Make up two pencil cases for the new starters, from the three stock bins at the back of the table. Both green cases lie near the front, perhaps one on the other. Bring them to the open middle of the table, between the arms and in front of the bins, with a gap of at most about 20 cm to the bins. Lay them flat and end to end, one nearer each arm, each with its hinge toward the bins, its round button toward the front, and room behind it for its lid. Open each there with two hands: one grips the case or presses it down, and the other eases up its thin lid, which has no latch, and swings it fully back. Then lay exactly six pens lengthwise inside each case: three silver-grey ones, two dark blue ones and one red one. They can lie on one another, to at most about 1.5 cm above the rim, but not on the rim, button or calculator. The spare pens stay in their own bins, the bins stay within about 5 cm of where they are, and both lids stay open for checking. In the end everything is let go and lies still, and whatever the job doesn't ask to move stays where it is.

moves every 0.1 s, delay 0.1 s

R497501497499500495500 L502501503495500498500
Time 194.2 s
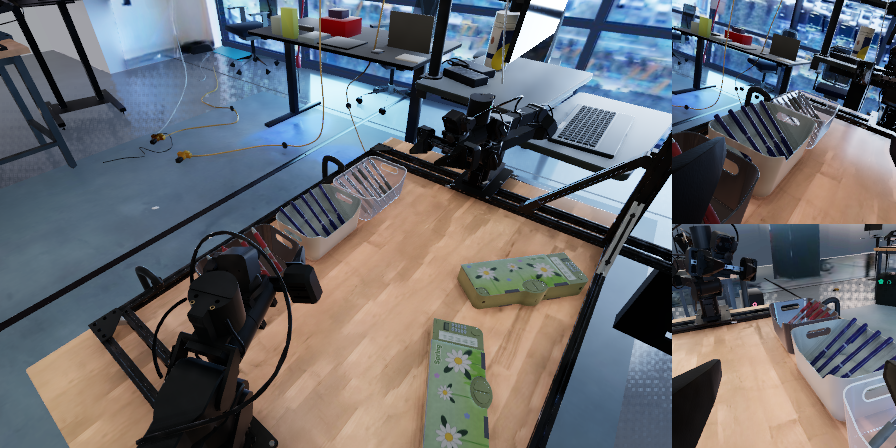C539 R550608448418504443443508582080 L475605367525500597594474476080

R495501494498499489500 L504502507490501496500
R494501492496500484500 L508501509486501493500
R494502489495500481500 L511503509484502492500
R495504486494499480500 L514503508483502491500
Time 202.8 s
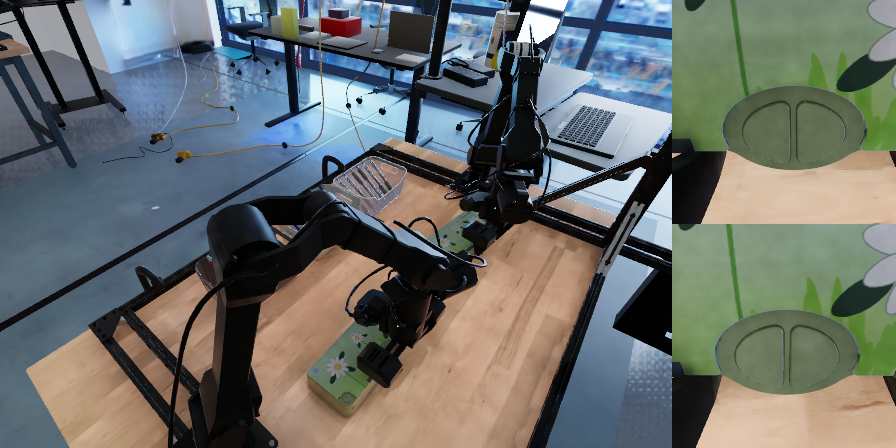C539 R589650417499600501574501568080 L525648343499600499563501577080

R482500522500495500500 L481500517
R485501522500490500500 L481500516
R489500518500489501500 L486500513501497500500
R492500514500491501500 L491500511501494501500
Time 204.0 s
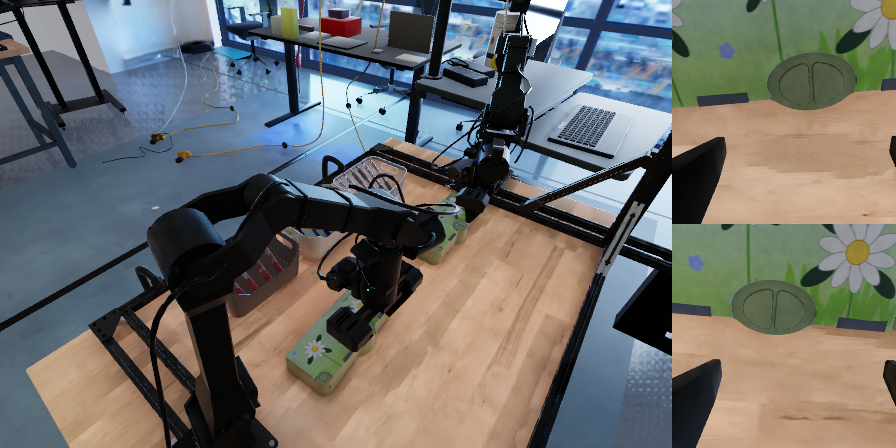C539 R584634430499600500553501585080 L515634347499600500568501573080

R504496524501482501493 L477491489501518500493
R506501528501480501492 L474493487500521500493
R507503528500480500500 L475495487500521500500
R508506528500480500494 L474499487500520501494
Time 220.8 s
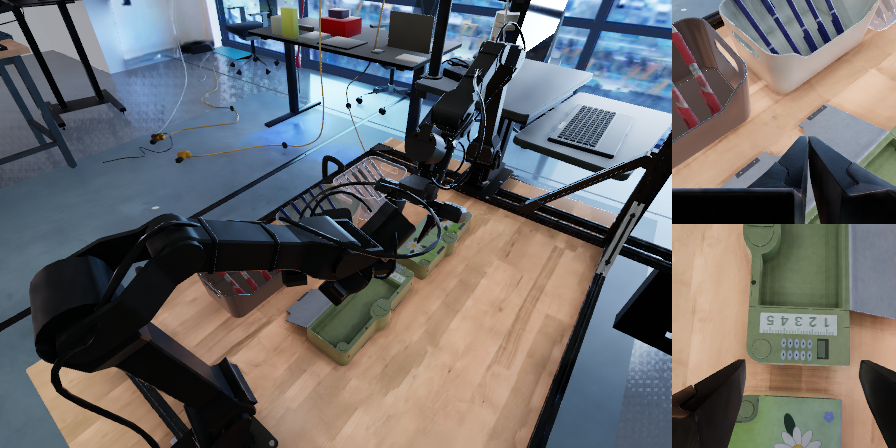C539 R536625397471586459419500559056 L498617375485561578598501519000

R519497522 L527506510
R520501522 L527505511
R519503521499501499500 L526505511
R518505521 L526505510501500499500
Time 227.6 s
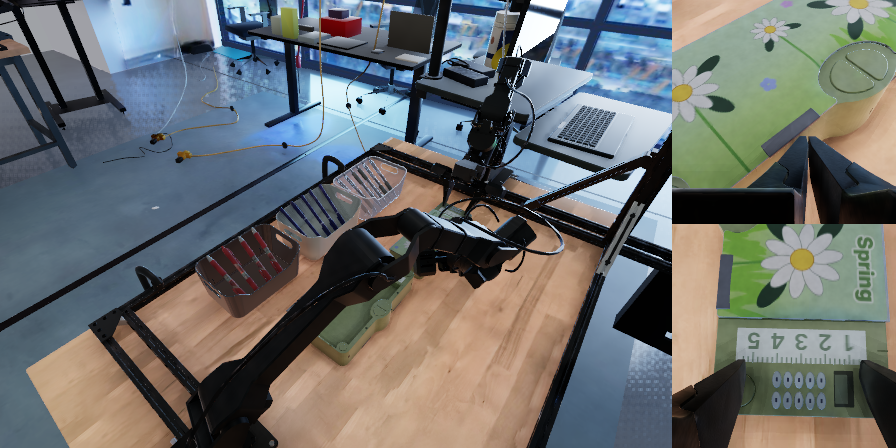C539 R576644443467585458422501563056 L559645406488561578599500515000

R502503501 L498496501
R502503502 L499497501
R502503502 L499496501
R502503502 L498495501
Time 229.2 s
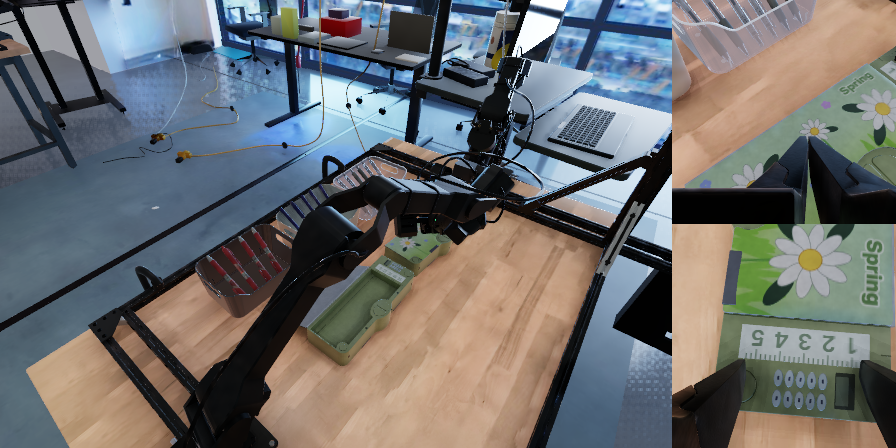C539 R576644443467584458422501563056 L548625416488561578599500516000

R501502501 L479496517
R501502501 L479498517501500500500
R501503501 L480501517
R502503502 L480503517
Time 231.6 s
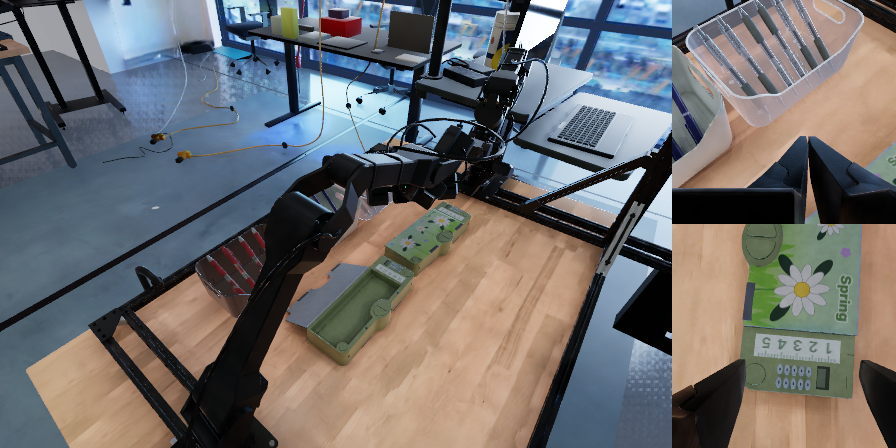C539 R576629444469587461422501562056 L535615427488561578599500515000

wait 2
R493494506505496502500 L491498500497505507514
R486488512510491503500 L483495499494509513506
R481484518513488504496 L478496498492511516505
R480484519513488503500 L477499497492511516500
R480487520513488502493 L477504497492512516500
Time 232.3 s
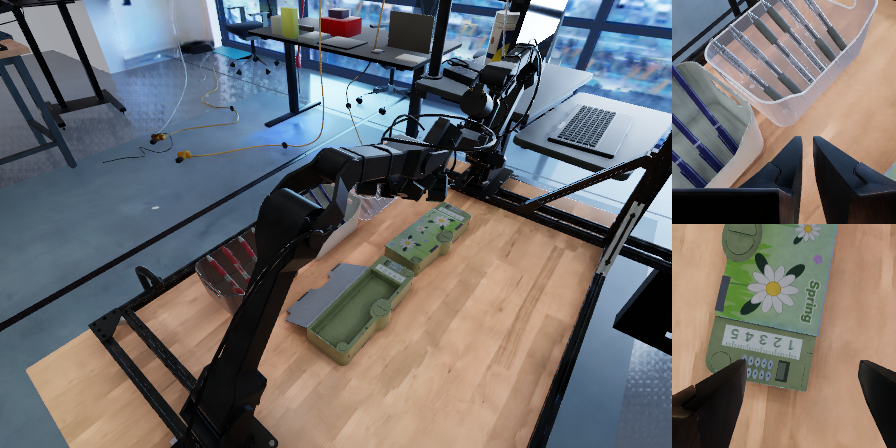C539 R571624449470590468415491552054 L528613426486565575599517503005

R480490520513488502495 L477506498492512515500
R480494520513488502493 L477507498492512515505
R479496520512488501495 L478507498491512514505
R478501520512487500493 L478508498491513514505
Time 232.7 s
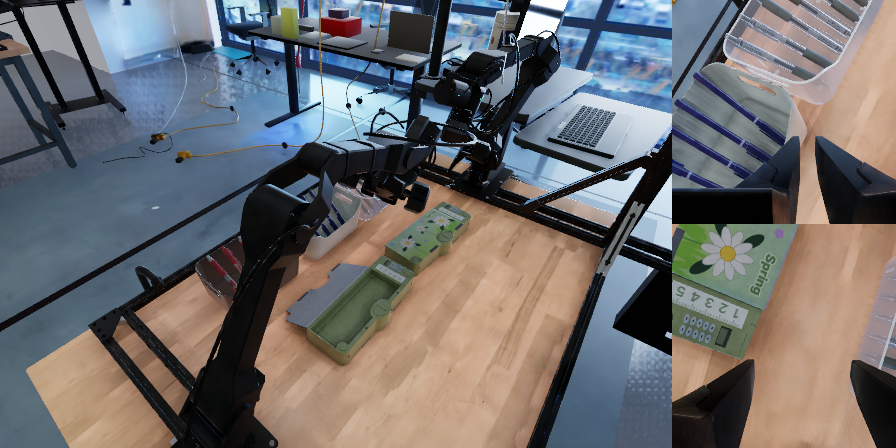C539 R562620457473594479408482535046 L519616425485571569592536484008

R479504520513487500495 L479509497491513514500
R480507520513487500493 L478509497492513514500
R479508520512488500495 L478508497491513513500
R479509520512488499492 L478508498491514513505
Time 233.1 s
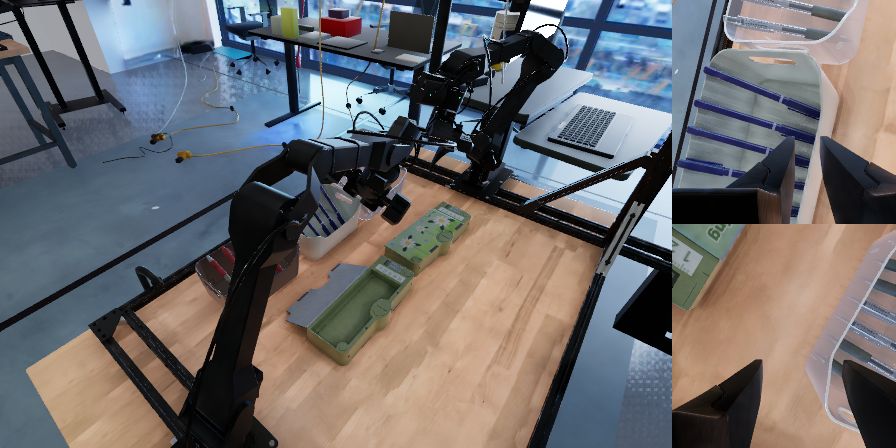C539 R554622465477597490403479515038 L510619424483576563579549463011

R479510519512487499495 L478508498491514513505
R479510519512487499493 L478509498491514513505
R479510519511487498495 L478509498491514512500
R482509517511487497492 L479508498491515511500
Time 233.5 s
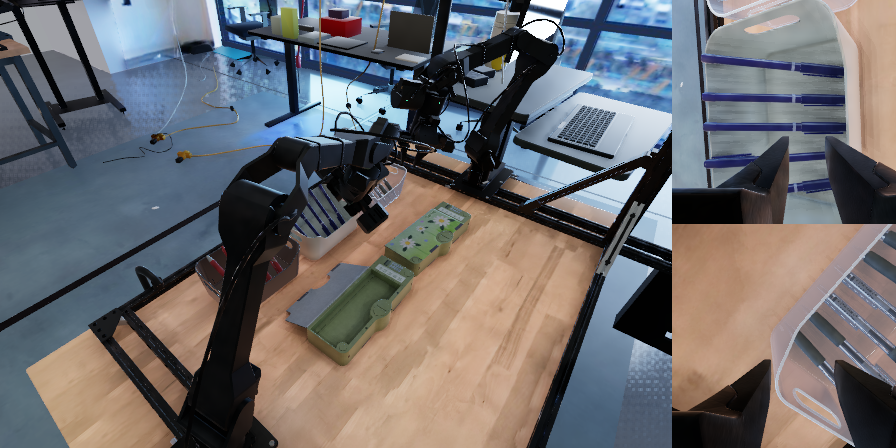C539 R546626473480598501402480494029 L501622424481581556561555442017

R484509515511487497495 L479508497490515511500
R487508513512487497495 L480508497490515511505
R488508512512487497500 L482508498491515511505
R490507510511487496500 L484508498491515511505
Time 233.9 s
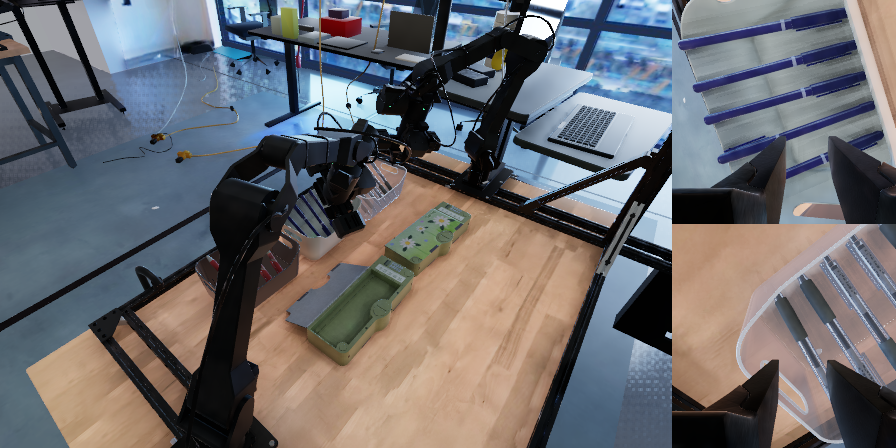C539 R540630479484598512404487473022 L492625423479585549539553424021

R491506508511488495500 L486507498490515510500
R493505507511488495500 L488507498490516510500
R494505506510487495500 L489506499490516509500
R495505506510487494500 L491506500490515509500
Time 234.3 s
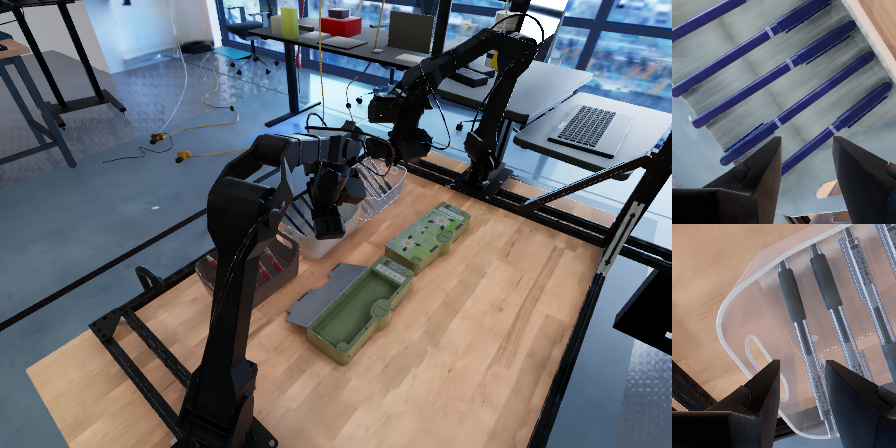C539 R536632482487596523410499456021 L487628422477588541514545412024

R496504505511487494500 L492505499489515509500
R497503504509490495500 L493504499490516508500
R497502503507492496500 L494504499490516508500
R497502503504496498500 L495504499489517507500
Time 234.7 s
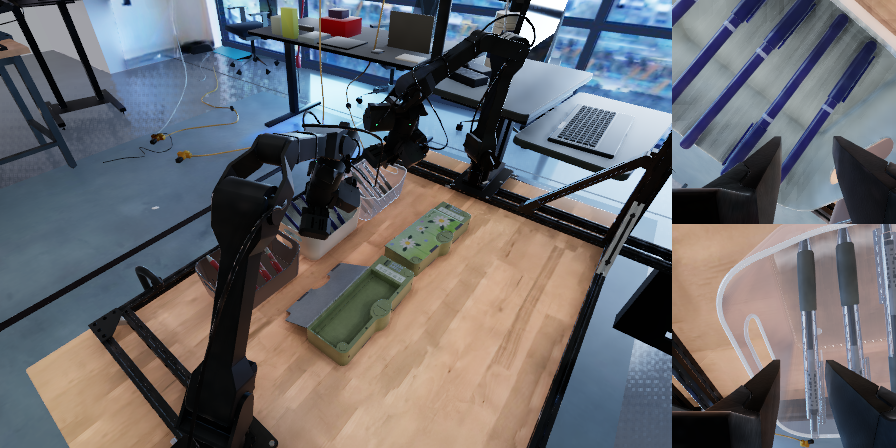C539 R535634484489594533419511442021 L484630422475591533490532406024

R497502502 L495504499489516507500
L498501500494510504500
R500501501 L498501500494510504500
R499501501 L498502500491513505500
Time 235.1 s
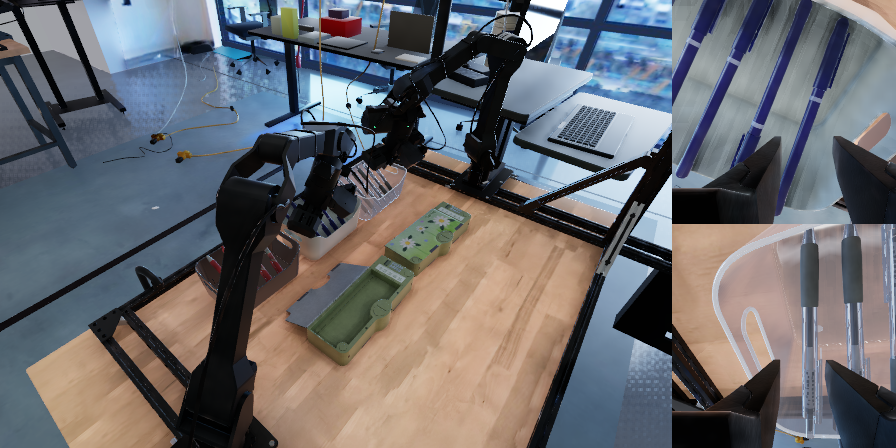C539 R534634484490593535421514440021 L482631421474593527469518407024

R499501501 L497503499489517507500
L498503500489517506500
L499502500493511503500
L498501500496506502500
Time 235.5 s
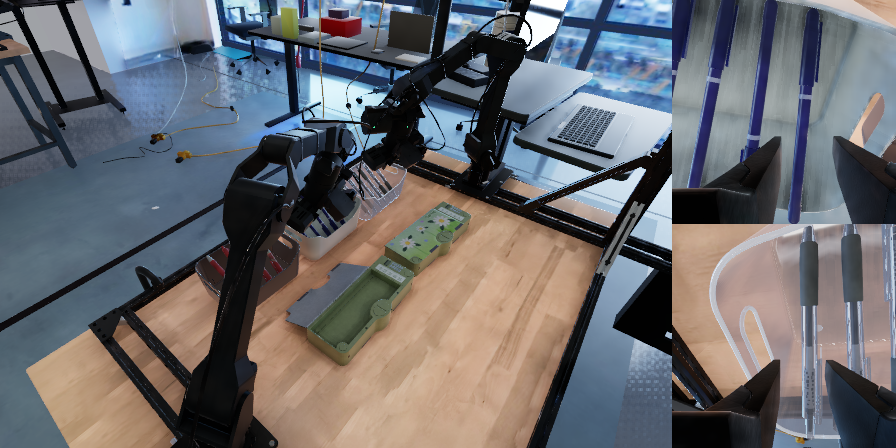C539 R534634484490593535421514440021 L481632421472594519450503413024

hold
hold
hold
hold
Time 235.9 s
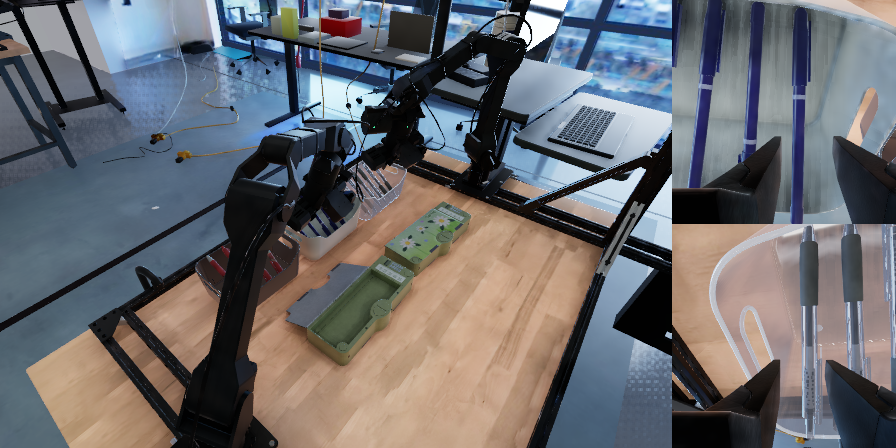C539 R534634484490593535421514440021 L481633421472594518447500415024

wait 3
R506495494496505502500 L508494498504494497500
R513490488492509505500 L516488496509487495500
R517487484490512507506 L523485494511484493500
R518487483490513506506 L525484494510485493500
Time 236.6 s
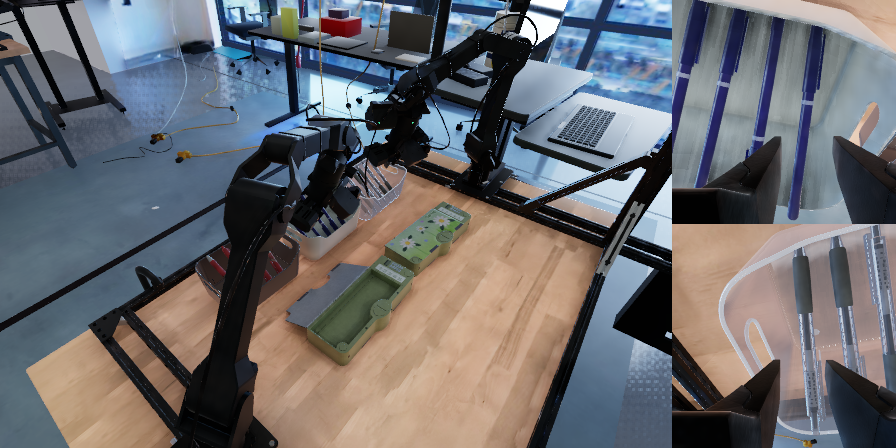C539 R538631481488595529415505448023 L486629420474594523460511409024

R518488481490513506508 L525486494510485494496
R520490480490513505505 L526487494510485493500
R521493480490513505506 L526490494510485493495
R521495480489513505500 L527492494510485492500
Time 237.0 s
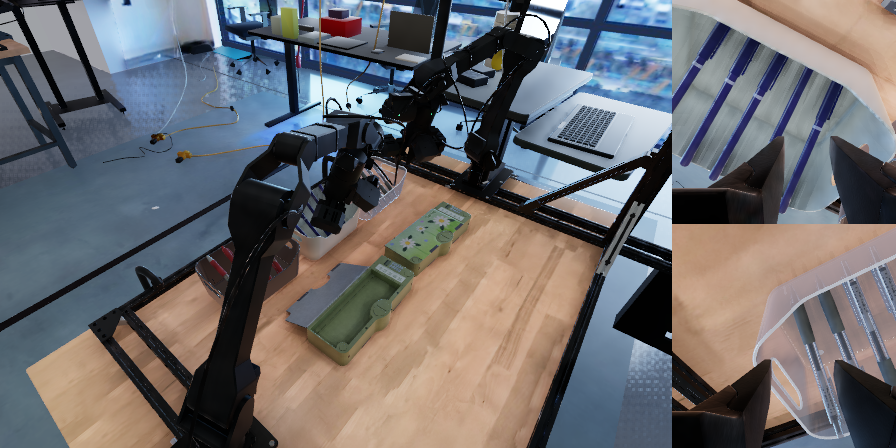C539 R544627474485597520408493462031 L495624418476592530478525406021

R522499480489513504506 L527496493509485492500
R522501479489513504505 L528497493509485492500
R521505479489513503507 L528500494509485491500
R521507480489513503500 L528502494509486491500
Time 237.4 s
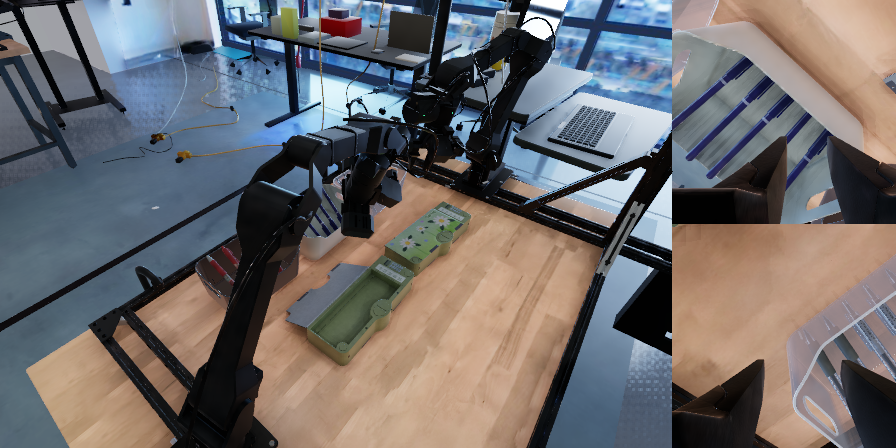C539 R553627466481598510403483481038 L506622415478590537501539408019

R520509480489513503506 L527505494509486491494
R520510480489513502500 L527507494509486491494
R520511480488513502506 L527509494509486490495
R520511480488513502500 L527509494509486490500
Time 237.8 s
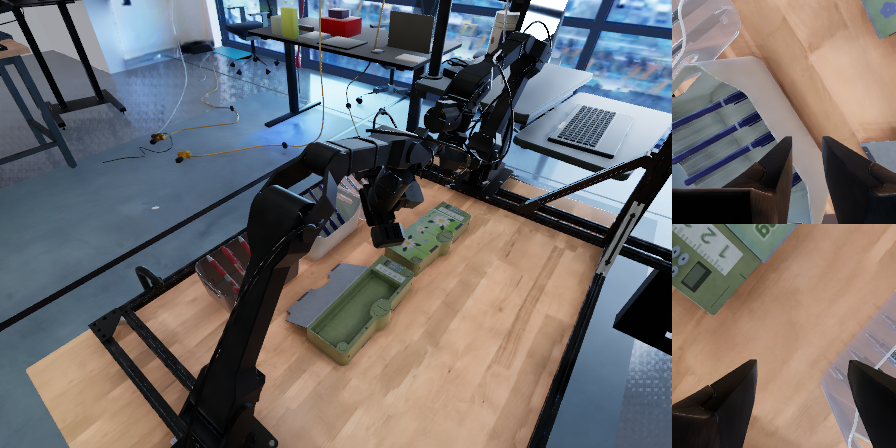C539 R562631457477597498403477505046 L519625412482587546527550417013

R518511482488513501506 L527509494508486489500
R516509484488512501500 L526509494508486489500
R514507486488513500506 L527509494508486489500
R512506488489513500505 L526509494508486489500
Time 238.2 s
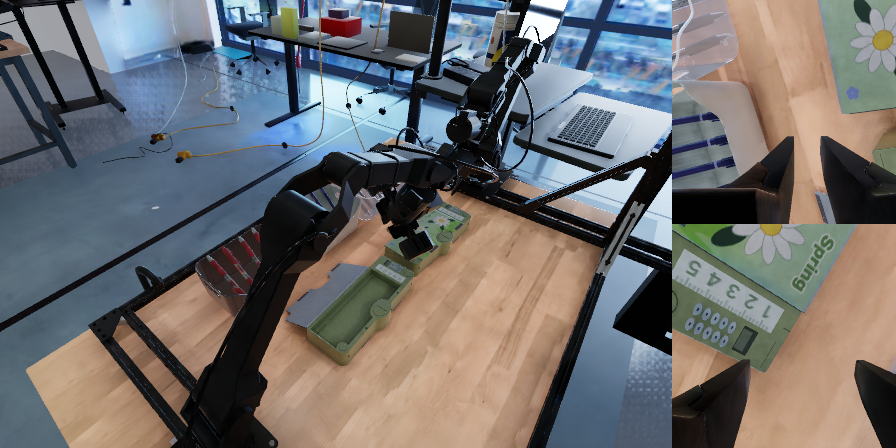C539 R568634451474596489405477523052 L528628410484584552547553429012

R510505490488513500507 L527509494508487489500
R509505491488512500500 L527509494508487488500
R507504492488512499500 L527509494508487488495
R506503493488512499500 L527508494508487487495
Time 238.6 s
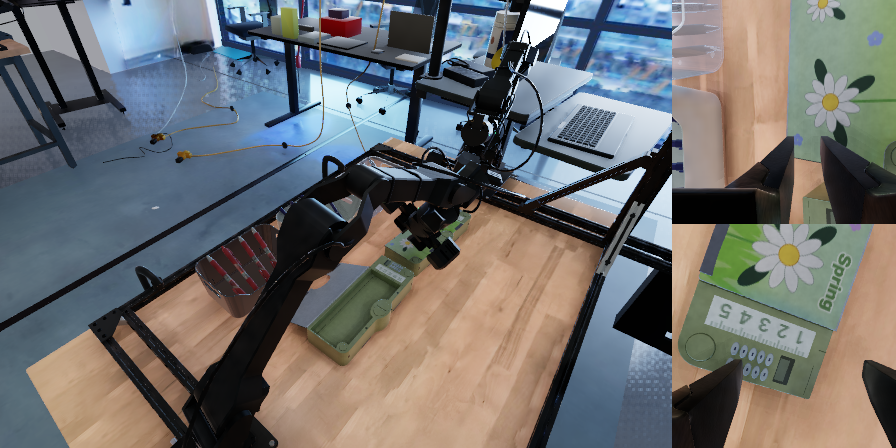C539 R572637447470593478412483545059 L540633407486579560569551449009

R505502494488512498500 L525508495508488487500
R505502495488512498500 L525507495507488487500
R504502496488512498500 L522507495507488487496
R504502496488512498500 L519506496507488487500
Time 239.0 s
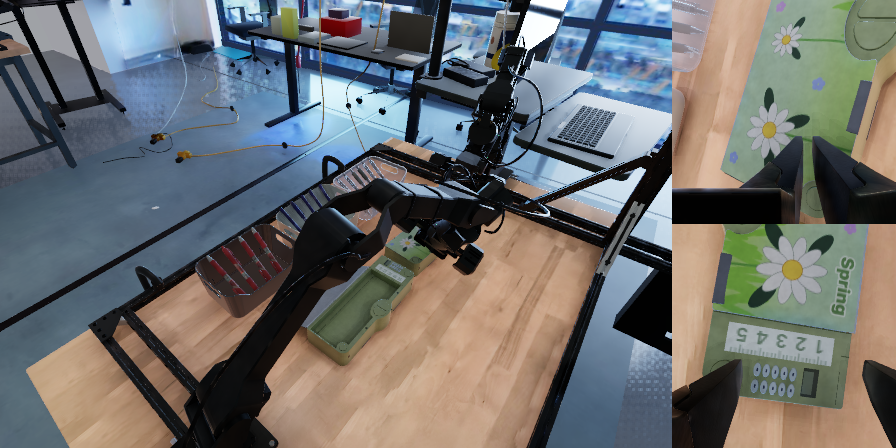C539 R574638445467589468421493561059 L550636405489574566585542467000

R503501497490509498500 L515505497507488487500
R503501498493506498500 L514505497507488486500
R502501498497503499500 L512503497507489486500
R502501498 L510503497507489486500
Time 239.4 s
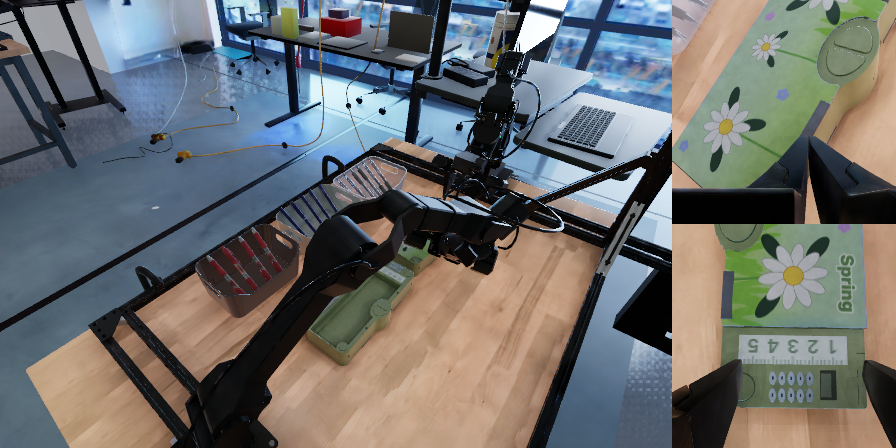C539 R575638444466586463427501569059 L555638404491569572595527486000

L505502499504494492500
L504502499504494491500
L505502499505492489500
L504501499504493491500
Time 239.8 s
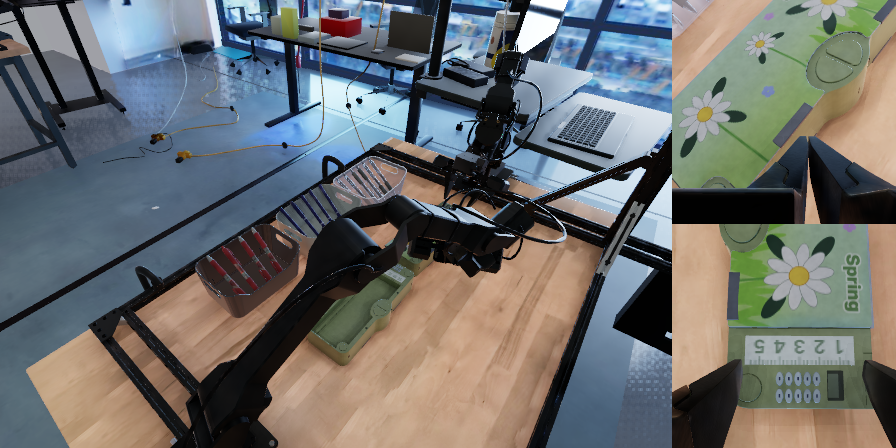C539 R576638443466586463427501569059 L557639403493565575599516495000

L503501499504494491500
L503502500505493489500
L503501500504494491500
L503500499502497496500
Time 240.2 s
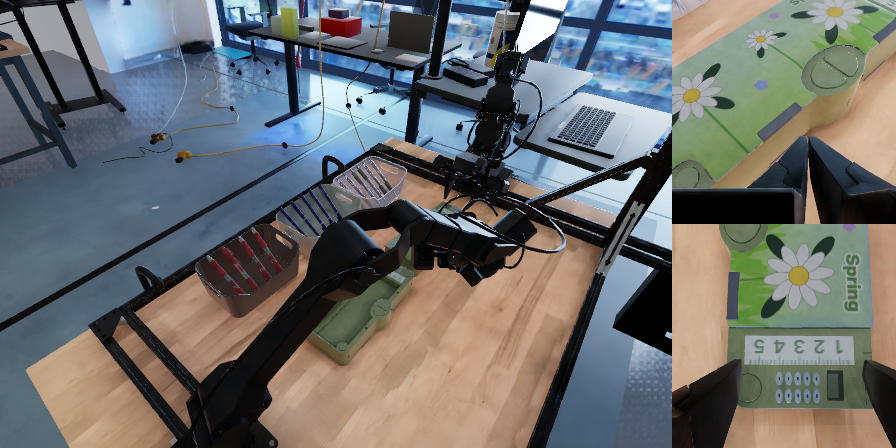C539 R576639443466586463427501569059 L559639402494561579600500507000

L503501499
L504501499
L503501499
hold
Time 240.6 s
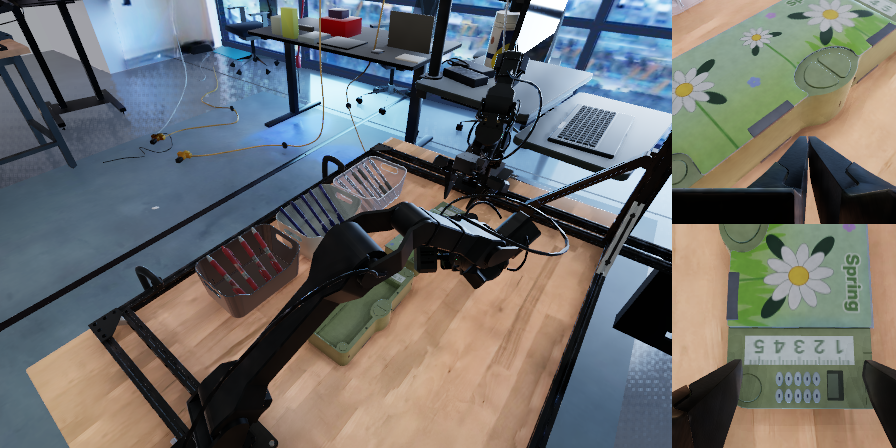C539 R576639443466586463427501569059 L560640402494560579600500507000

hold
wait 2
R500507500 L498508503
R499513500 L495516505
R499513500 L493517506
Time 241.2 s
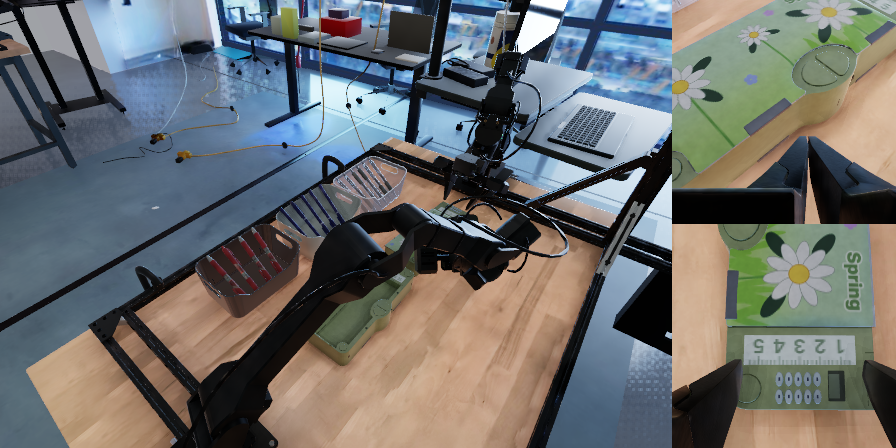C539 R576641443465586463428501569059 L560642403494560580600499508000

R500509501 L494514506
R501507501 L496507505
R501507500 L496503504
R501506501 L496502503
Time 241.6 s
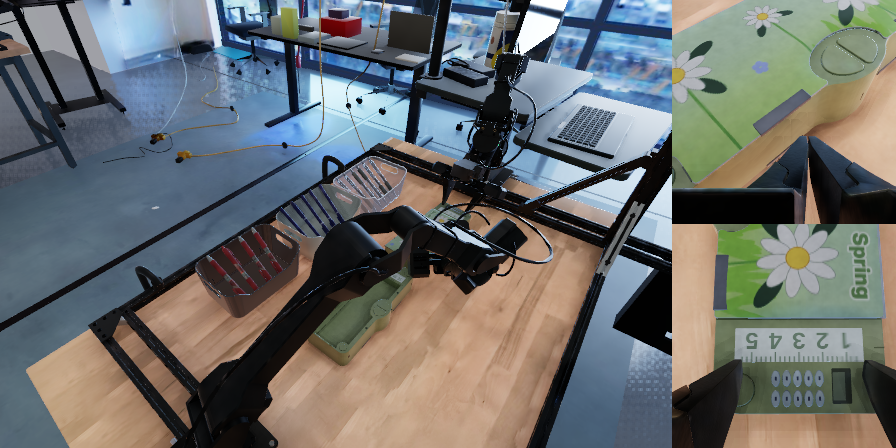C539 R576644444465586463428501569059 L558646405494560579600500508000

R502506501 L496501504
R503508503 L497500503
R502507503 L496499503
R502507503 L497498502
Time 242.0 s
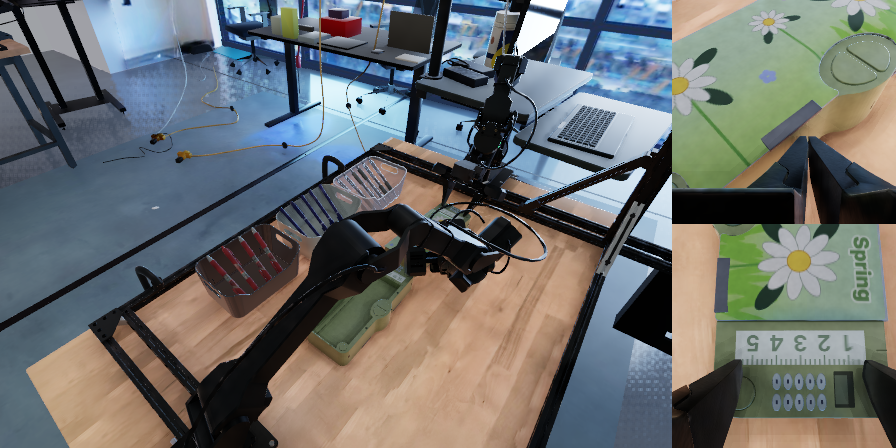C539 R575644443463584460428501569059 L556646406494560579600500508000

R502506503 L498496502
R502505503 L497496502
R503505503 L498496502
R503505503 L498496502
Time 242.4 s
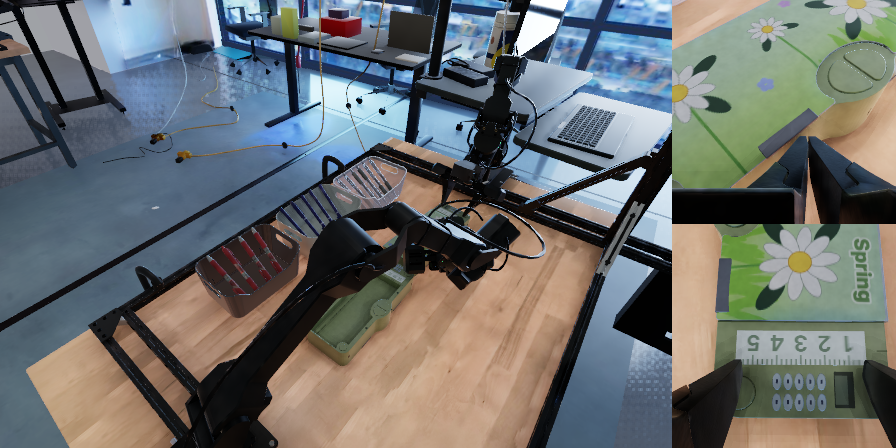C539 R575644443462583460428501569059 L556645407494561579600500507000

R503505503 L498496502
R503505503 L498495501
R503505503 L498495502
R503505503 L498495502
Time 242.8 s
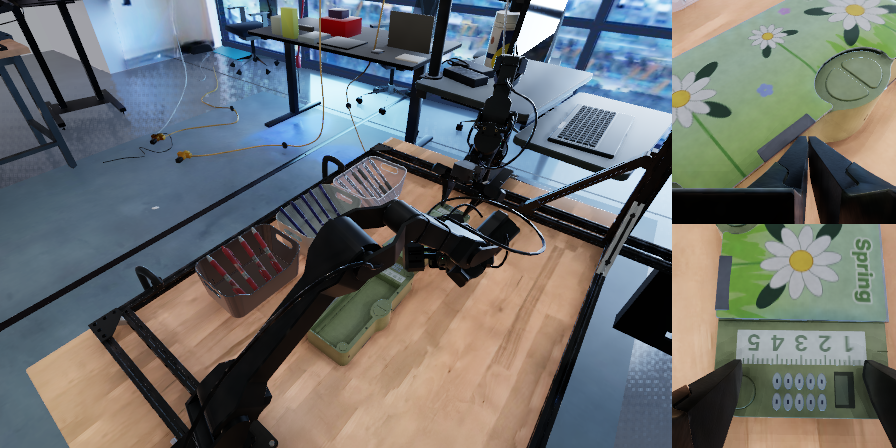C539 R575644443462583460428501570059 L556644407495561579600499507000

R503505503 L497494502
R503505503 L497494502
R503505503 L497494503
R503505503 L495491504
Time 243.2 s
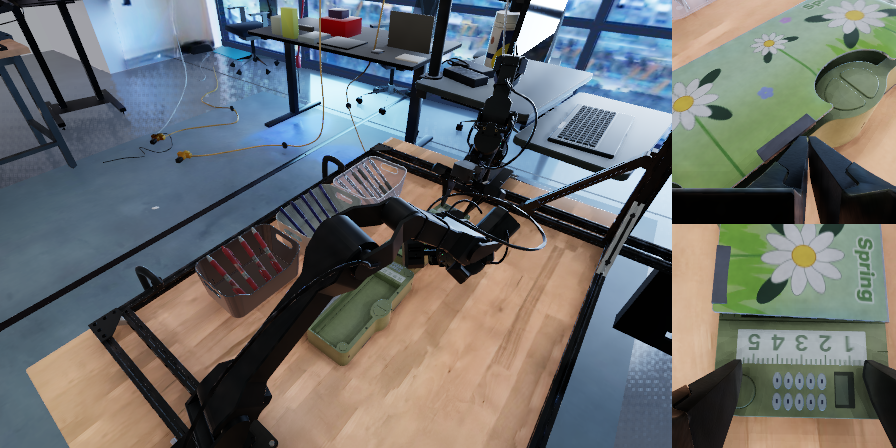C539 R575644443462583460428501570059 L555642408494561579600499507000

R503505503 L495489505
R503505503 L496492503
R503505503 L497494503
R503505503 L497494503
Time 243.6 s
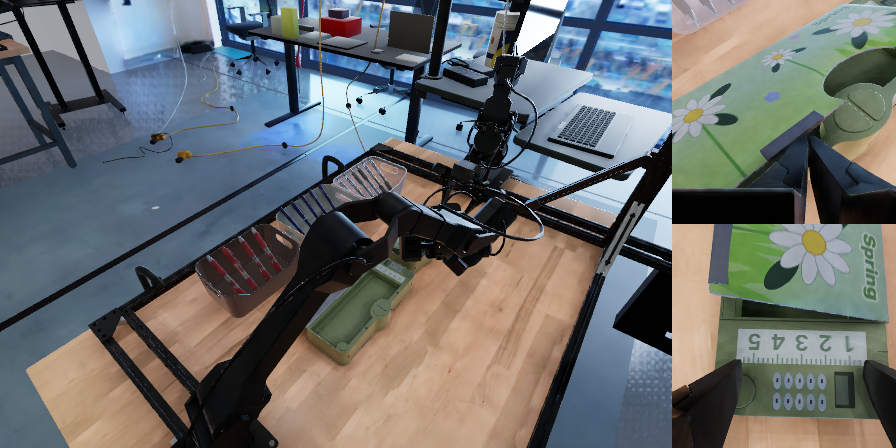C539 R575644443462583460428501570059 L553638409494561579600500508000

R503505503 L497494503
R503505503 L497495503
R503505503 L497495503
R502505503 L497496502
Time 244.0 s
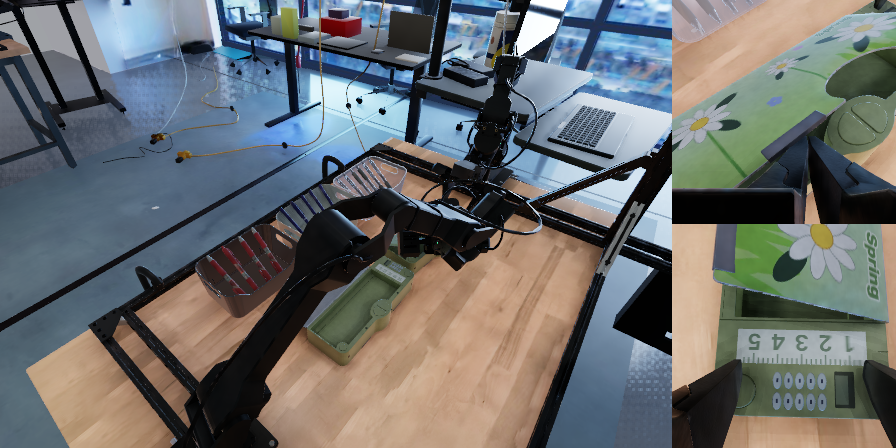C539 R575644443462583460428501570059 L552636410494561579600500508000

R503505503 L497496502
R503505503 L498496502
R503505503 L498497502
R503505503
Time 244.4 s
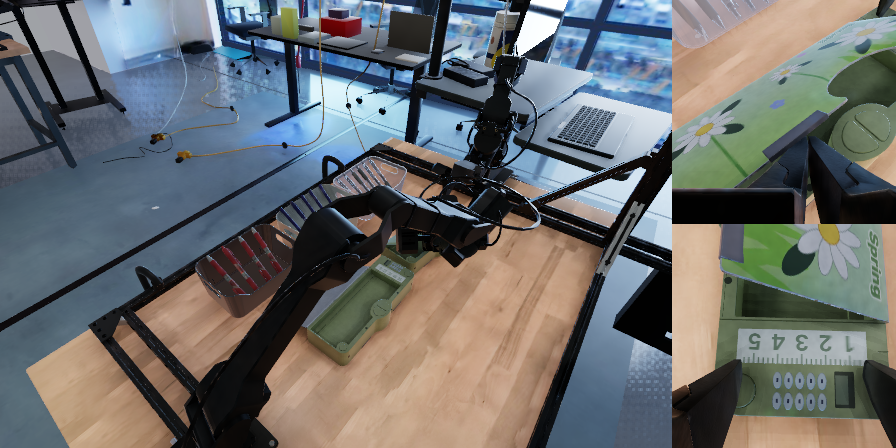C539 R575644443462583460428501569059 L551635411494561579600500508000

R502505503
R502505503
R503505503
R503505503
R503505503
R503505503
R502505503
R502505503
R503505503
R503505502
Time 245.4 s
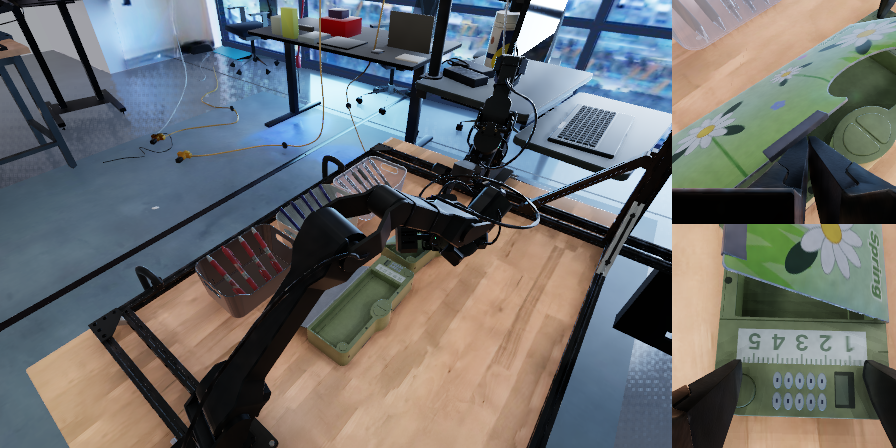C539 R575644443462583459428501569059 L551634411494561579600500508000

R503505503
R503505503 L496494502500502500500
R503505503 L492489505500503501500
R503505503 L487485510
R502505503 L486485513
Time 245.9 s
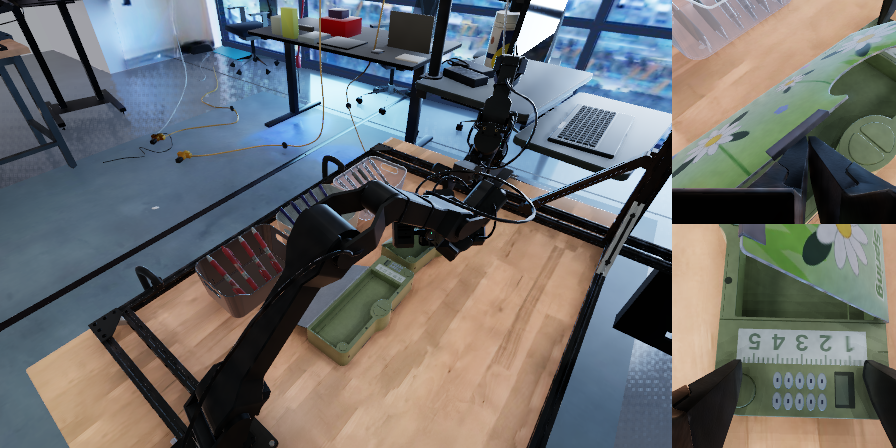C539 R575644443462583459428501569060 L549631413496561579600500505000

R502505503 L484487515
R503505503 L484486517
R503505503 L482489518
R503505503 L481492519
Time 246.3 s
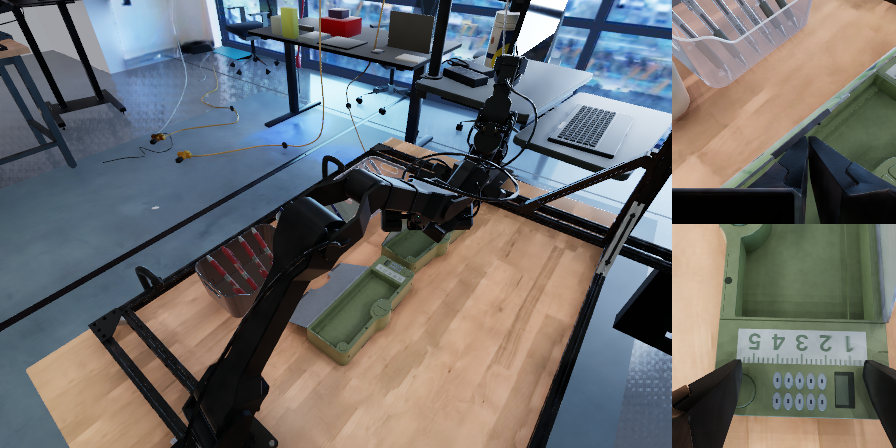C539 R575644443462583459428501569060 L543626419496561579600500505000

R503505503 L481496519
R503505503 L481497519
R503505503 L481500519
R503505503 L481503519
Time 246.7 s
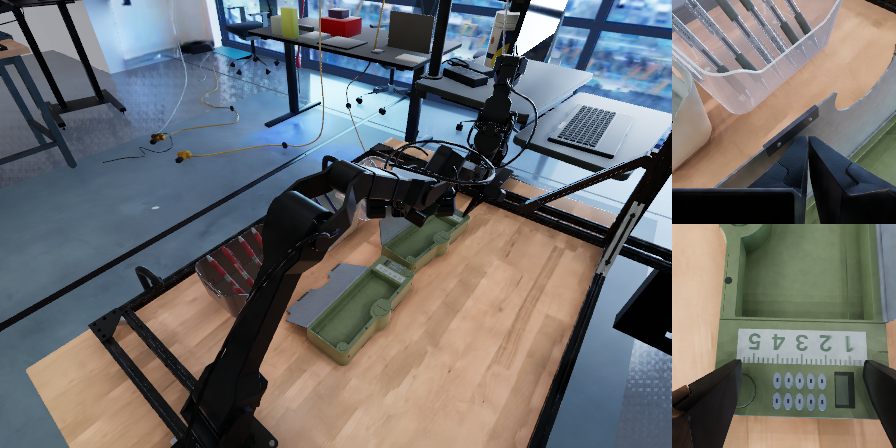C539 R575644442462583459428501569060 L535624427496561579600500505000

R501492501 L487495513
R499480500 L493487506
R499474499 L500483501
R499477499 L501487499
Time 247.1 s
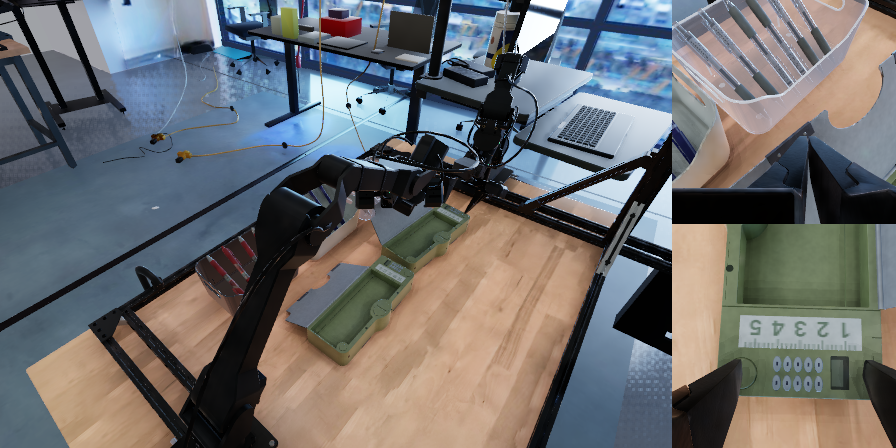C539 R576641444466586463428501569060 L531621431496561579600500505000

R501482500 L501492499
R500486501 L500494499
R500488500 L501493500
R500491500 L500495500
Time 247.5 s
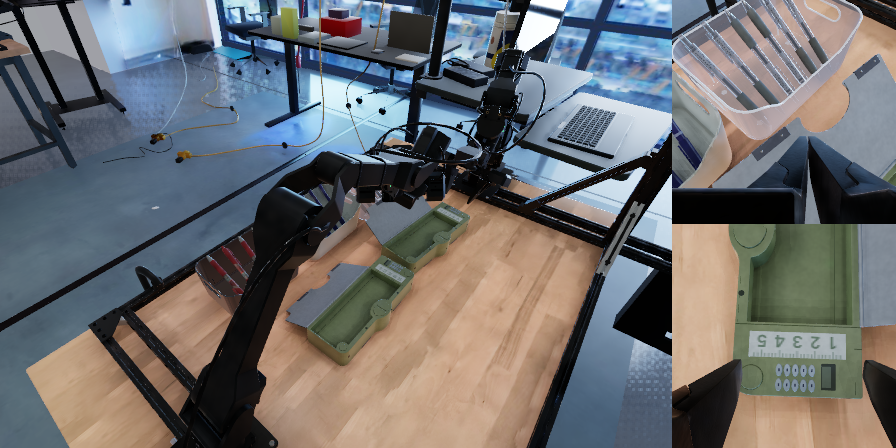C539 R575634443466586463428501569060 L531618431496561579600500505000

R500492499 L500496500
R500494500 L500498500
R500494500 L500497500
R500495500 L500497500
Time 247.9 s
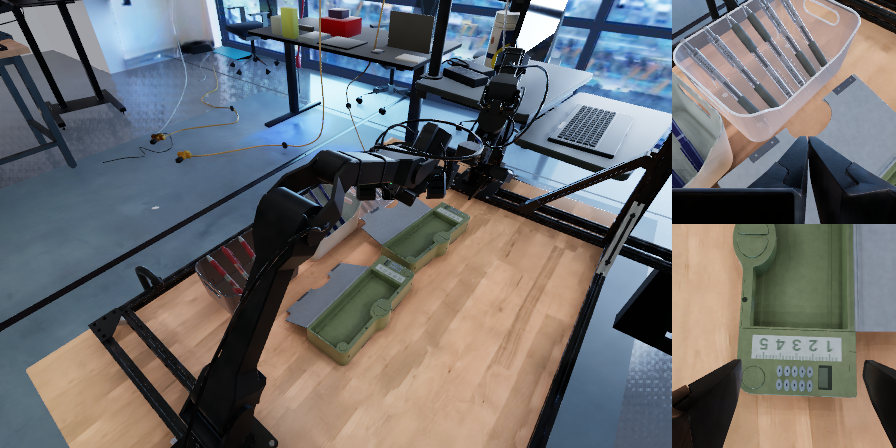C539 R576631443466586463428501569060 L531616431496561579600500505000

R500495500 L500497500
R500495500 L500497499
R500497500
hold
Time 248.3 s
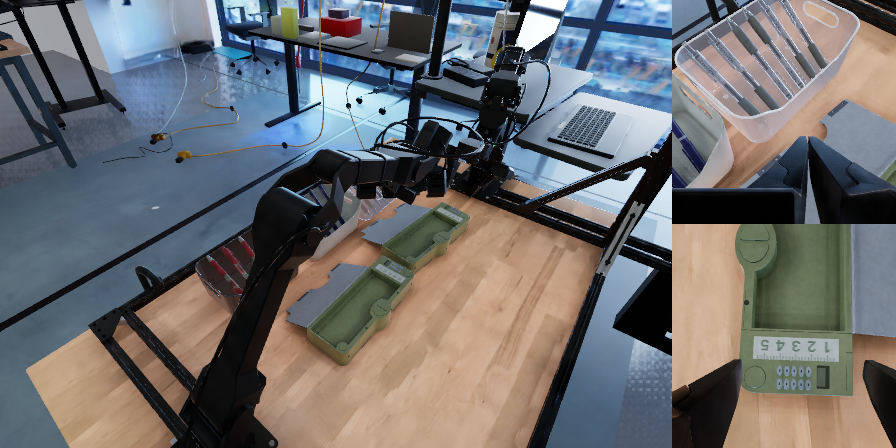C539 R575629443466586463428501569060 L531615431496561579600500505000

hold
hold
hold
R494495507506495501500 L492497499498504507514
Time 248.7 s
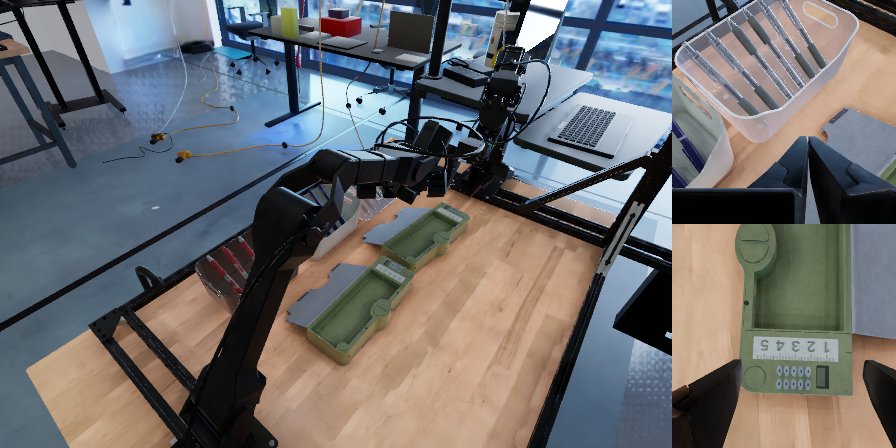C539 R575629443465586463428501569060 L531615431496561579600500505000

R486489514511490503500 L483494497495509514506
R482484518513487503492 L477496496494511517505
R481484519513487503492 L476500496494511516500
R480486520513488502491 L477505496493511515500
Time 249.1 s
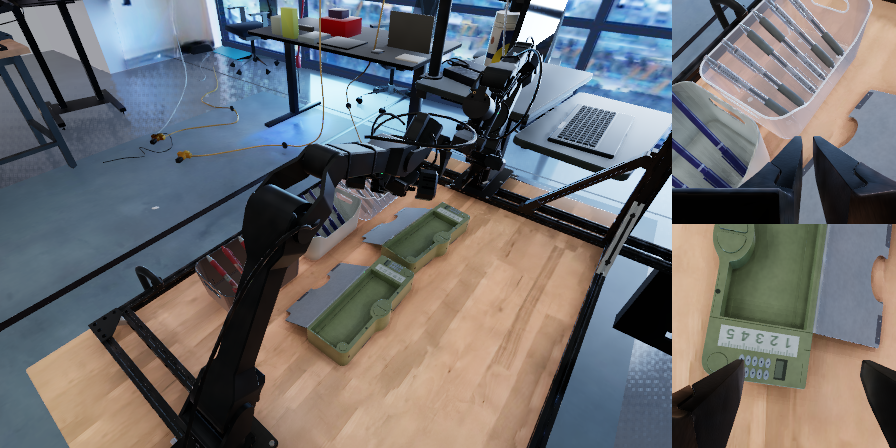C539 R570624449468590470419490558055 L525614430494565575598517493005

R480489520513487502495 L477506495492511516500
R480493520513487501493 L477508495492512516505
R479496520513487501495 L477509495493512515505
R479501520513487500493 L478510495493513515506
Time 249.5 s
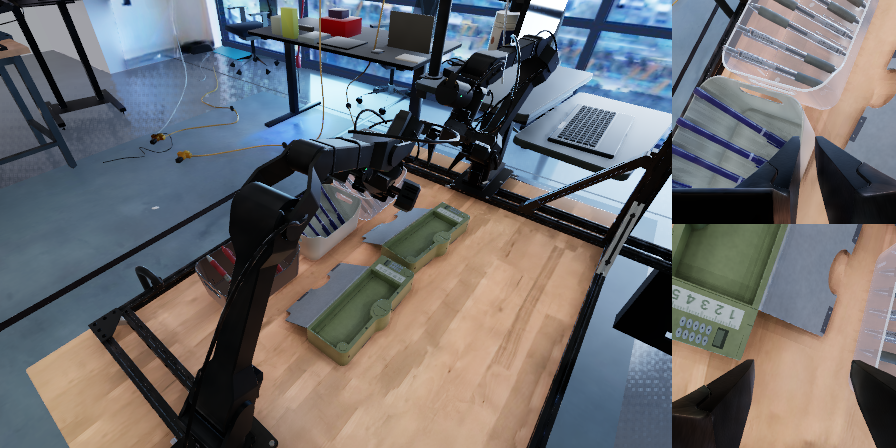C539 R562620457471594481411481541046 L515616428491572569590536474008

R479504521513487500495 L477510496492512515500
R479507520512486499493 L477510496492512514500
R479508520512486499495 L478510495492513514500
R480509520512487499492 L477509495492514514505
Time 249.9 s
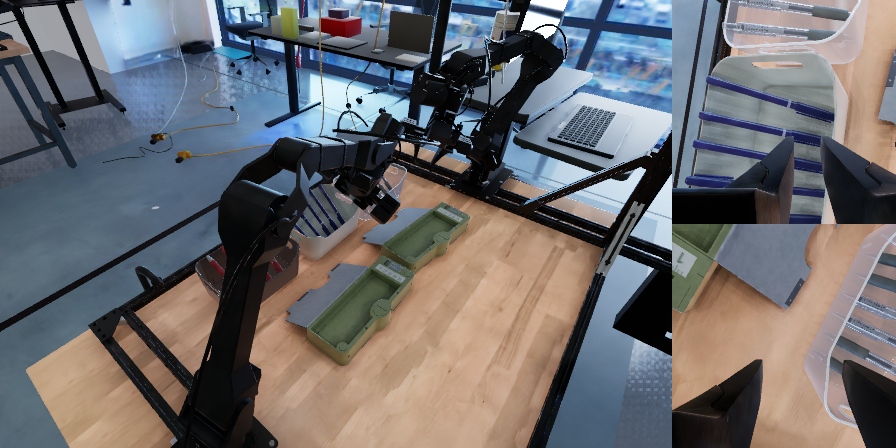C539 R554622465476597491404478519038 L506619427488577563575548455012

R480509519512487499495 L477509495491514513505
R479509519512487498493 L477510496491514513506
R480510519512486497495 L478510496492514513500
R482510518512486497492 L479510496492514513500
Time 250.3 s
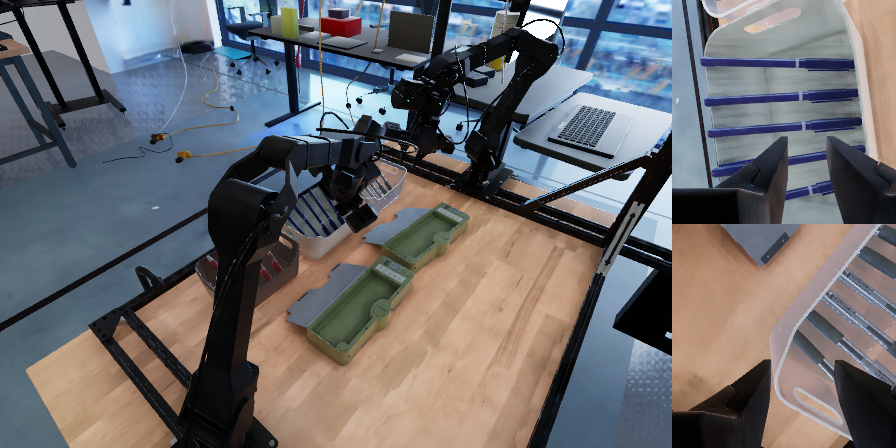C539 R545627474480598503402480494028 L496623425486582555553553434019

R484509516511486497495 L480510495491514512500
R486508513511487497495 L483509496490514511505
R488507511511486496500 L485509497490515512505
R491507510511486495500 L487507498491515511500
